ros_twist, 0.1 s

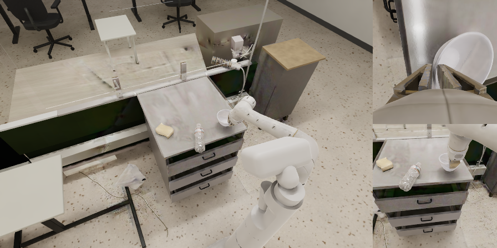R 596 -125 77, 37 1 -93, 93 4 37, 7. Camera -174 435 1138, 62 -21 -76, -32 -95 0

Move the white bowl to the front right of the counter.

twist: {linear: {x: 0.006, y: 0.002, z: -0.037}, angular: {x: 0.00, y: 0.00, z: 0.00}}
gripper: {position: 0.000}
